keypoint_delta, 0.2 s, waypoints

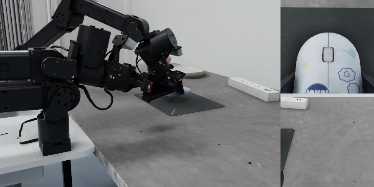R 45 156 628, 89 26 38, 41 -4 -91, 89. L 117 236 903, 56 77 31, 47 1 -89, 59. Camera 273, 0 27 96, 100 0 0

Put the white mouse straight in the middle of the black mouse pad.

L503507500482500532522502459
